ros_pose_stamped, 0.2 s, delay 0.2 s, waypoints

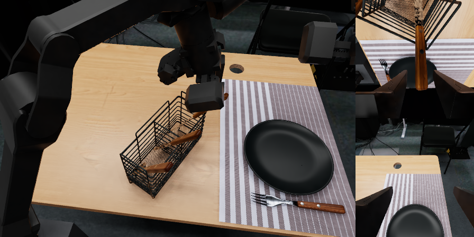R 350 -277 272, 76 2 -65, 1 -100 -2, 86. L 298 -65 184, 0 -33 -94, 100 -1 1, 36. Camera -62 -27 550, 62 7 -78, 11 -99 0
right_pose: {position: {x: 0.3502, y: -0.2766, z: 0.2721}, orientation: {x: -0.907, y: -0.001, z: -0.420, w: 0.012}}
right_gripper: {position: 0.0859}
left_pose: {position: {x: 0.2981, y: -0.0651, z: 0.1838}, orientation: {x: 0.702, y: 0.692, z: -0.117, w: 0.120}}
left_gripper: {position: 0.0356}

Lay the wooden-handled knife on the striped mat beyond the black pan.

right_pose: {position: {x: 0.3504, y: -0.2764, z: 0.2728}, orientation: {x: -0.907, y: -0.001, z: -0.421, w: 0.012}}
left_pose: {position: {x: 0.2983, y: -0.0675, z: 0.1803}, orientation: {x: 0.701, y: 0.694, z: -0.120, w: 0.114}}
left_gripper: {position: 0.0353}
